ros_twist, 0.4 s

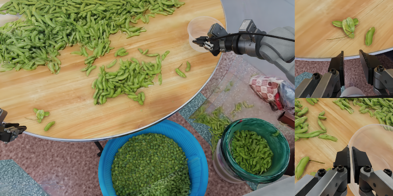R 630 -273 116, 70 41 -58, 64 -72 26, 7. L 513 372 73, 40 -31 -86, -61 -79 0, 22. Camera 111 80 830, 44 -15 -89, -31 -95 0

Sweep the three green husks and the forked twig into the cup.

right_twist: {linear: {x: -0.099, y: 0.110, z: 0.017}, angular: {x: 0.00, y: -0.01, z: 0.24}}
right_gripper: {position: 0.000}
left_twist: {linear: {x: 0.002, y: -0.002, z: 0.001}, angular: {x: 0.00, y: 0.00, z: 0.00}}
left_gripper: {position: 0.022}
